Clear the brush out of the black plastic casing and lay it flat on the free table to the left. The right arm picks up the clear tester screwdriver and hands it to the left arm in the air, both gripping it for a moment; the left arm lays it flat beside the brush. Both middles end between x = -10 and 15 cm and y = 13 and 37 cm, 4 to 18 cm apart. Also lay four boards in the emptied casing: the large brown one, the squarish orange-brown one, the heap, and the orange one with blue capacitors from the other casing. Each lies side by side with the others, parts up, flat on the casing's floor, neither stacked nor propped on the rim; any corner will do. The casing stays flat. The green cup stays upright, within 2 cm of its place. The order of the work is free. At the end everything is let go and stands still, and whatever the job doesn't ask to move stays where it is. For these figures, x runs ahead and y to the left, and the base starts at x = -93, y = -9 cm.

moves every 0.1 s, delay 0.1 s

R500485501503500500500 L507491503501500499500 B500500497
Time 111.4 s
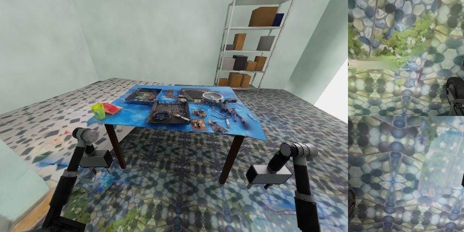C532 R608661330502600505600498499082e616649267 L398661350502600500600498499082e390644284 E500532

R499469503507500500500 L510481505502498499500
R500456506510500501500 L518470508503498497500
R500448507511500501500 L525462511504498496500
R501445508512500501500 L528458513505497496500
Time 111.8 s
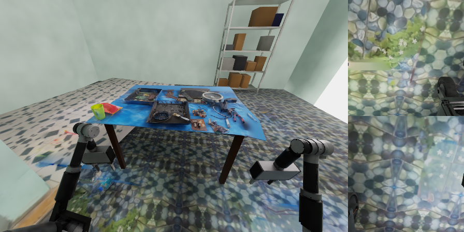C532 R608647331501599515600499498082e617646273 L405652352506600503600494500082e396641289 E500532

R500446507512500501500 L528459513504497496500
R500447511512500500500e510474535 L528459513504498495500
R500447516512500500500e512471536 L527458512505498495500
R501449523512500500500 L527458512505497496500
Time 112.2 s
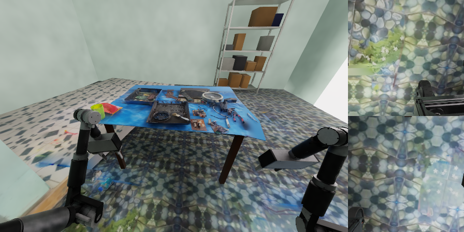C532 R608624335500595532600501497082e619637287 L418635357514599509599486501082e407633300 E500532

R499451528511499500500 L528458512504497496500
R499453531510499500500 L528458512504498495500
R499454532510499500500 L528458513505498495500e513473520
R498455532511500499500e507469524 L528458512504497496500e508473520
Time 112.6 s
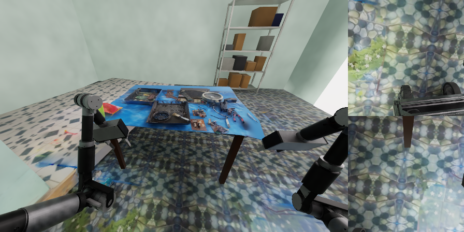C532 R609604347500589546600501497082e621624300 L432617362521597516598478503082e417622308 E500532

R498455533511500499500e507469522 L527458512504497496500
R500456532510499500500 L527458512505498495500
R499457531509499500500 L527458512505497495500
R499472519506500500500 L518472508503498497500e495480513
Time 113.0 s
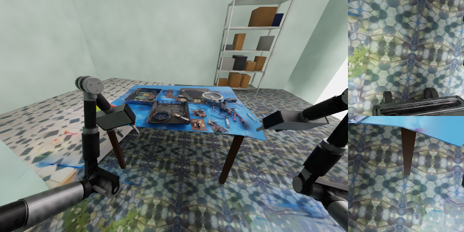C532 R610583362501580560600501497082e623612309 L446597368528593523595470504082e422610316 E500532

R498489506 L507487503e482491510
R498495503 L500493502
R499495503501499499500 L501492503501498500500
R499495503 L502493502
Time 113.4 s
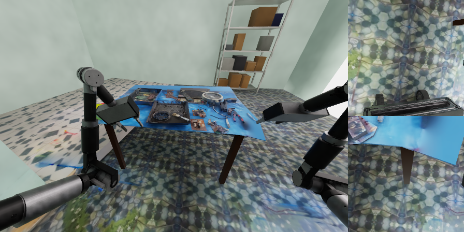C532 R610580365501578562600501497082e623608311 L449593369529592524595469504082e421606319 E500532

R498496503 L502494501e483495506
R498496503501499500500 L501494502500498499500e478495507
R498496502 L498496502
R499497501 L499496501
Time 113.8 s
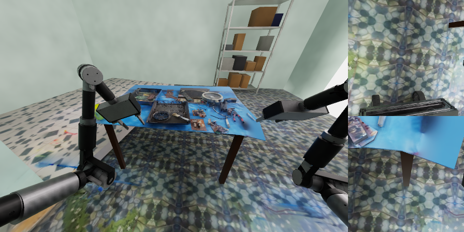C532 R610579366501578563600501497082e623607312 L451590370530592525594467505082e417604321 E500532

R499497502 L499496501
R499497502501500500500 L499496501501499500500e484497504
R498498501 L499497501e481497504
R498498501 L497498502
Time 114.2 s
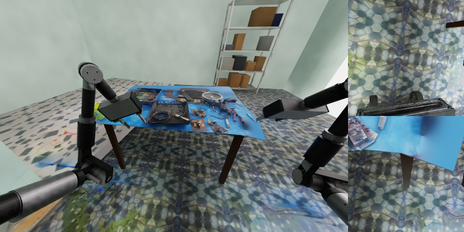C532 R610578367501577564600501497082e623607312 L452589370531592526594467505082e415602322 E500532

R499498501 L498498501
L498498501
L498498501500499499500e488498502
R498499500 L498498501e486498502
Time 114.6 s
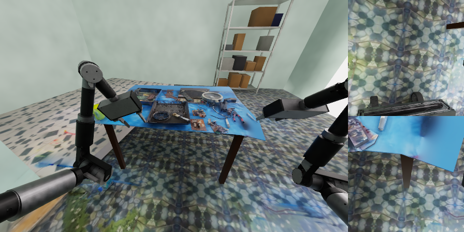C532 R610577367501577564600501497082e623606313 L454588371531591526594467504082e413601323 E500532

L496498501
L498498501
L498498501
L498498501501498500500e490498502
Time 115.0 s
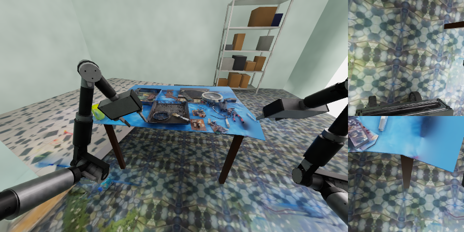C532 R609577367501577564600501497082e622606313 L454587371532591526594466504082e410600323 E500532

L498498501e489498502
L496499501
L498499500
L498498501
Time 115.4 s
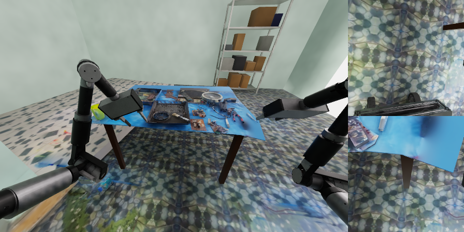C532 R609577367501577564600501497082e622606313 L454586371532591527594466505082e408599324 E500532

L498498501
Re495502500 L498499500e493498501
Re495502500 L497500500e492499501
L495500501
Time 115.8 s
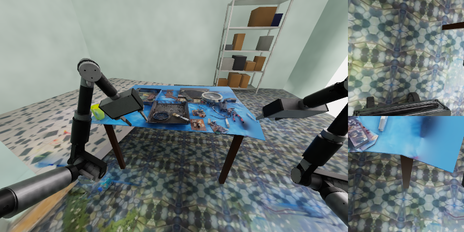C532 R609577367501577564600501497082e622606313 L455586371532591527594466505082e408598324 E500532

L497500501
L497500500
L498500500
hold
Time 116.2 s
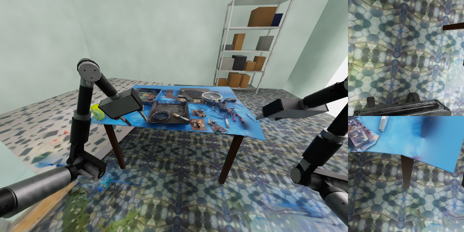C532 R609577367501577564600501497082e622606313 L455586371532591527594466505082e407598324 E500532

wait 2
Re515498497
Re529495494
R502501500e533493493
R502501500e535491491
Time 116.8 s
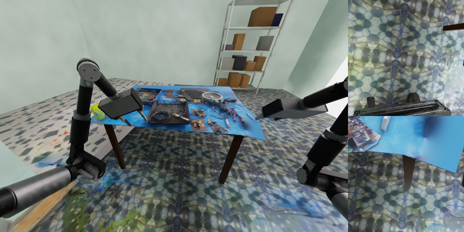C532 R608577367501577564600501498082e627605312 L455586371532591527594466505082e407598324 E500532

R502501499e540488490
R501502498e542486488
R501503499e544484486
R501503498e542482486
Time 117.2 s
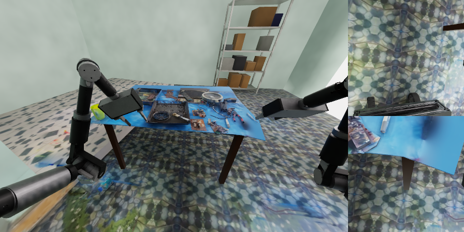C532 R609576367501576565600500498082e638601309 L455586371532591527594466505082e407598324 E500532

R501504498e541480482
R500504498e541478478
R501503497e539475477
R500504498e537475476
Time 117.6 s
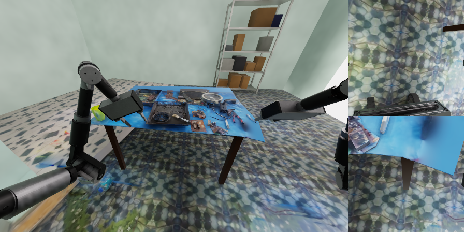C532 R613584367502576565600500497082e654602303 L459592372532591527594466505082e410605324 E500532

R500505498e534475476 L500502499
R500507497e533476475 L500505500
R500509497e531476474 L500506500
R500510498e530476474 L500506499
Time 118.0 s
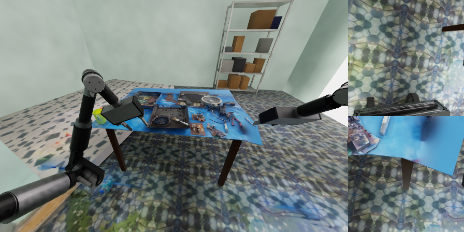C532 R610583367501576565600500498082e660594296 L455592370532591528594466506082e405603319 E500532

R500509498e527475475 L500506499
R500509498e525475476 L500507500
R500510498e523475476 L500508500
R500510498e522474476 L500508499
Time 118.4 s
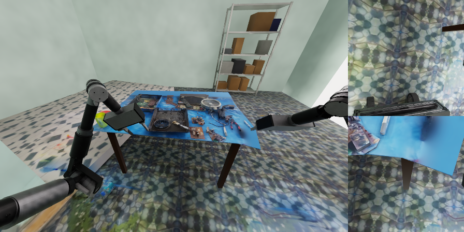C532 R610598371502576564600500497082e668600293 L456607376532591527594466505082e404616322 E500532

R500509498e520474477 L500508499
R500510498e519474477 L500508500
R499511498e517474478 L500508499
R500510498e516473480 L499509499
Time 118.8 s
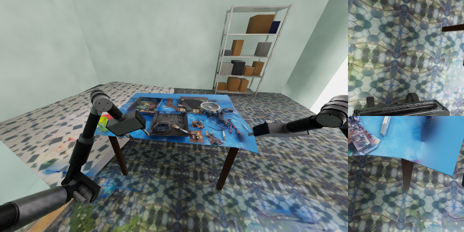C533 R608606368502576565600500497082e671598284 L454615373532591527594466505082e399620315 E500532

R500510498e515473481 L500509499
R500511499e513474481 L500509499
R500510499e512473482 L500509500
R500509498e511473484 L500509500
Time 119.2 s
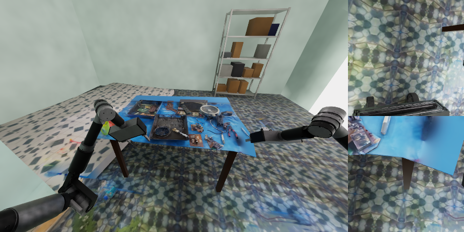C532 R609615368501577564600501497082e676597279 L455624373532591527594465505082e398626310 E500532

R500510498e510473485 L500509499
R500510499e509474486 L500509499
R500510499e508474487 L500510499
R500510498e507474488 L499510499
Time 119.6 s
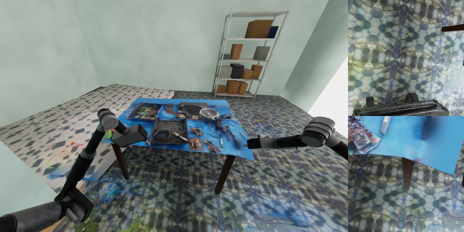C533 R611623363502577564600501497082e680594270 L456631369532591527594465505082e397629301 E500532

R500511498e507474488 L499510499
R500510499e506474490 L500510500
R500510499e505474491 L500510500
R500510499e504474492 L500510499
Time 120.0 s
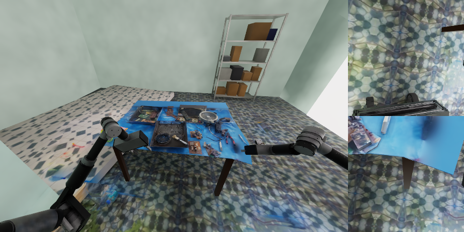C532 R611632369501577564600501498082e683594273 L457641372532591528594465506082e396634299 E500532

R500510498e504475493 L500509499
R500510498e503475494 L500509499
R500510499e502475495 L500510499
R500510499e502475496 L500510499
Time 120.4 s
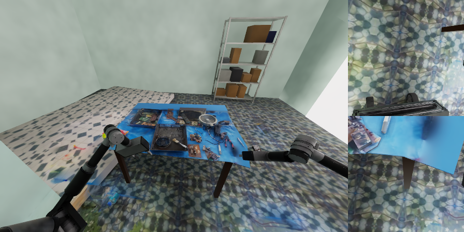C532 R614639367502577564600501497082e686590268 L460647373532591527594465505082e396633295 E500532

R500510499e501475497 L499510500
R500509499e501477498 L500510500
R500510499 L500509499
R500511499 L500510499
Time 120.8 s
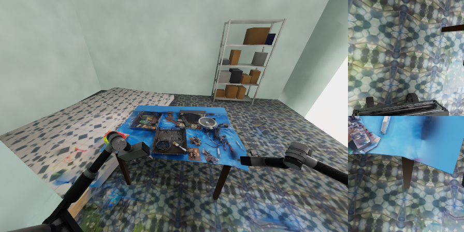C532 R609648370502577564600501496082e681591271 L455656377532591527594465505082e390637295 E500532

R499511500 L500511501
R500509500 L500509500
R500506500 L500506500
R500503500 L500503500
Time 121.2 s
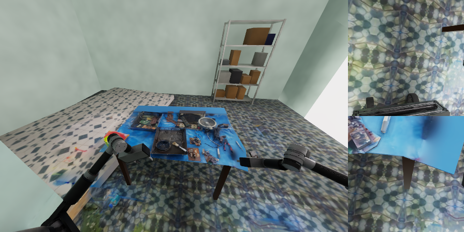C532 R609650370502577564600501497082e681591271 L455659376532591527594465505082e389638293 E500532

hold
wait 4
B505501500
B510502499
B515503499
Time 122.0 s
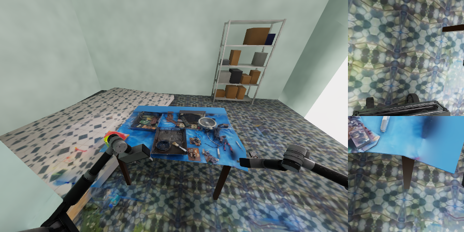C532 R609651370502577564600501496082e681591271 L455660377532591527594465505082e389639294 E500532

B518504498
B519505498
B519505498
B518505498
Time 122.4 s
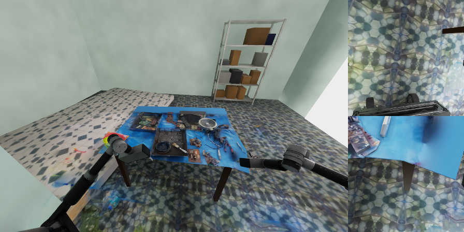C533 R609658371501577564600501497082e682598272 L455666377532591527594465505082e390645293 E500532

B518505498
B518505498
B519506498
B519506498
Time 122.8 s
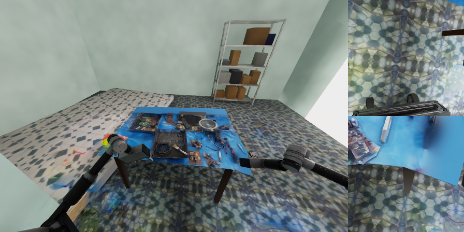C532 R607657370500577564600501499082e681597273 L453666373532591528594465507082e389645288 E500532

B519506498
B519505498
B519505498
B519505498
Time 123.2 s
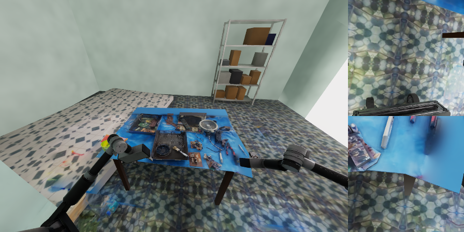C532 R613659368501577564600501497082e686599269 L459668374532591528594465505082e394647290 E500532

B519505498
B519505498
B519505498
B518505498
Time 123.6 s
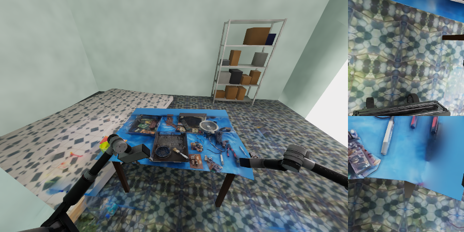C532 R612658369501577564600501498082e686598271 L458667372532591528594465506082e394646288 E500532

B518505497
B518505497
B519506498
B519506498
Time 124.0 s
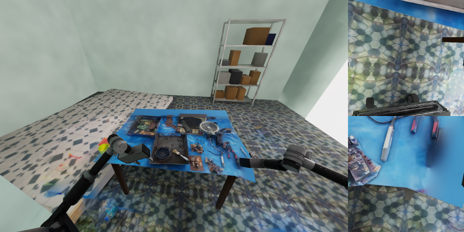C532 R610654367501577564600501498082e683594269 L455662372532591528594465506082e391641288 E500532

B519506498
B519505498
B519505498
B519505498
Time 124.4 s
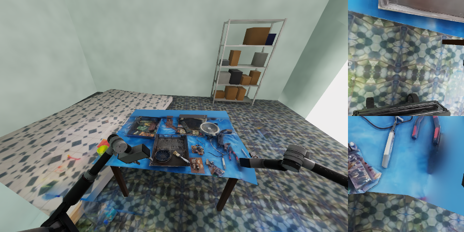C532 R608658367501577564600501497082e681598269 L454666373532591528594465505082e389645289 E500532

B519505498
B519505498
B518505498
B518505498
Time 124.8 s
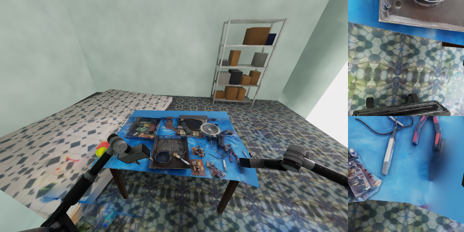C531 R609652369501577564600501498082e682592270 L455660374532591528594465506082e390639289 E500532

B518505497
B519505497
B519506498
B519506498
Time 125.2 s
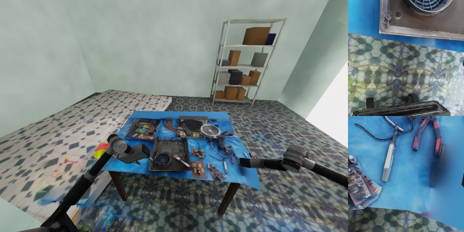C532 R608657368501577564600501497082e681597269 L454665373532591528594465506082e389644289 E500532

B519506498
B519505498
B519505498
B519505498
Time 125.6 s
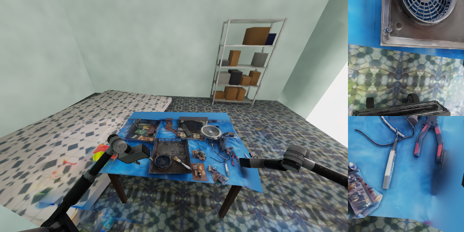C532 R611654368501577564600501497082e683594269 L457663374532591528594465505082e391642290 E500532

B518505498
B518505498
B518505498
B519505498
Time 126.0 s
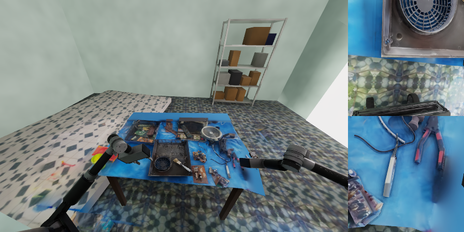C532 R611659367501577564600501497082e683599268 L457668372532591528594465505082e391647288 E500532

B519505498
B519506498
B519506498
B519506498
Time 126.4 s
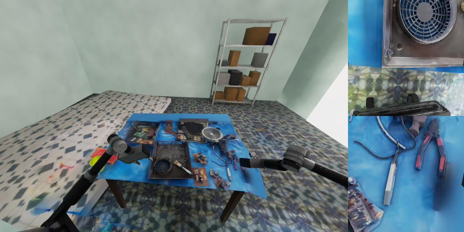C533 R611657366501577564600501497082e683596267 L457665372532591527594465505082e391644288 E500532

B519505498
B519505497
B519505498
B518505498
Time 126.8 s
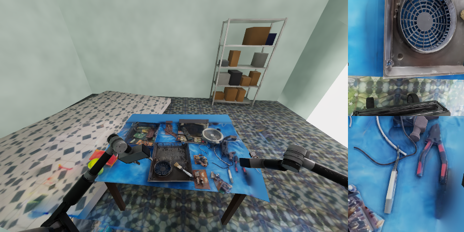C533 R609659367500577564600501499082e684598270 L455667370531591528594465507082e391646284 E500532

B518505498
B518505498
B519505498
B519505498
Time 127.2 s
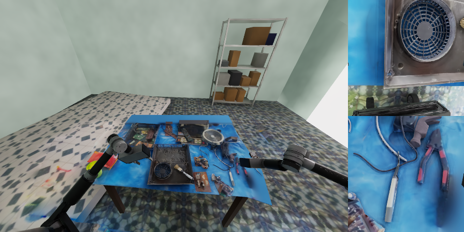C532 R609655368501577564600501498082e682594270 L455663372532591528594465506082e390642288 E500532

B519506498
B519506498
B519506498
B519505497
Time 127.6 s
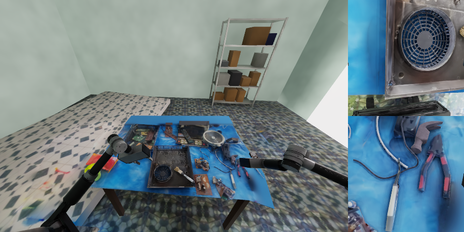C532 R610655368501577564600501498082e683595270 L455664373532591528594465506082e391643288 E500532

B519505498
B518505498
B518505498
B518505498
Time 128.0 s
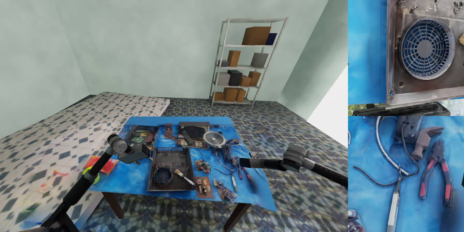C533 R609656366501577564600501497082e681595267 L455664372532591528594465505082e389643288 E500532

B519505497
B519505498
B519505498
B519506498
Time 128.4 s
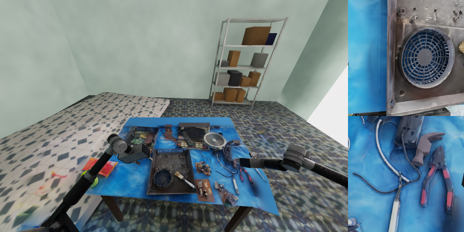C533 R608655367501577564600501497082e680595268 L453664373532591527594465505082e388643289 E500532

B519506498
B519506498
B519505498
B518505498
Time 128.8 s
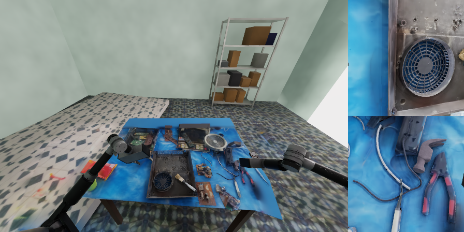C532 R611656368501577564600501498082e683596270 L456665373532591528594465506082e391644289 E500532

B518505498
B518505498
B519505497
B519505498
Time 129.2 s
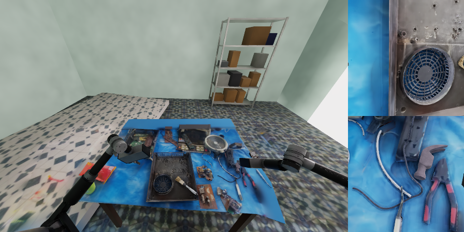C532 R613657368501577564600501498082e686597270 L459666373532591528594465506082e394645288 E500532

B519505498
B519506498
B519506498
B519506498
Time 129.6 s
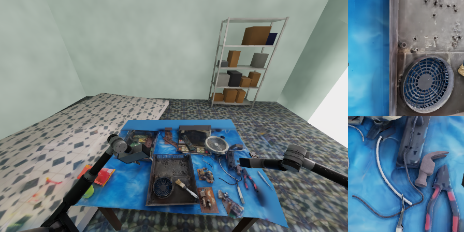C532 R614657368501577564600501498082e687597270 L459666372532591528594465506082e395645287 E500532

B519505498
B518505498
B518505498
B518505497
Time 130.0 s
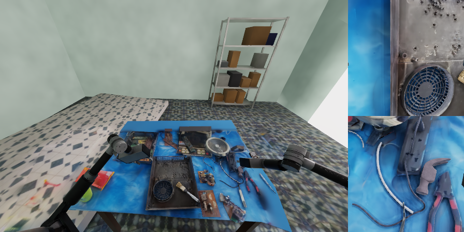C532 R608656368501577564600501498082e681596269 L454664372532591528594465506082e389643287 E500532

B519505497
B519505498
B519505498
B519506498
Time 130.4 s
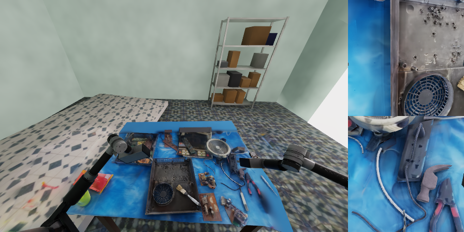C532 R608654362501577564600501497082e681594263 L454662367532591528594465505082e389641283 E500532

B519506498
B519506498
B519505498
B518505498
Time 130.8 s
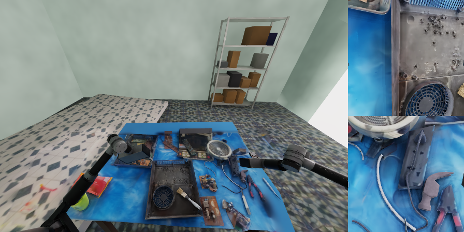C532 R607660369501577564600501498082e680600270 L453669374532591528594465506082e388648289 E500532

B518505498
B518505498
B519505498
B519505498
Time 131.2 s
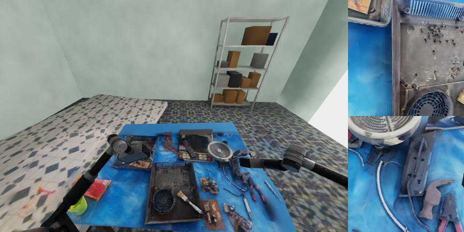C532 R610655364501577564600501498082e684595266 L456664368532591528594465506082e391643283 E500532

B519505498
B514504498
B509503499
hold
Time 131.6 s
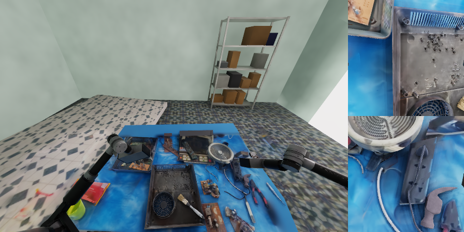C532 R611659368501577564600501497082e684599269 L456668373532591528594465506082e392647289 E500532

hold
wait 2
L502501499e501500500
L510505496497498499500e505500501
L520511492494495499500e512499504
